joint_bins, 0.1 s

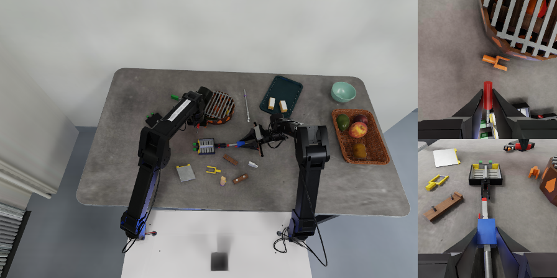R joints 3 129 82 -39 -64 -88, 393 -124 16, -8 87 -49, 100 8 -1, 24. L joints -27 134 122 -63 -5 -23, 464 85 68, 23 -2 -97, -8 -100 0, 10. Camera -126 47 979, 49 -1 -87, 1 -100 2

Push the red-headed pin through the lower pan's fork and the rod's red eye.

128 128 128 128 128 128 0 122 137 142 123 125 118 0
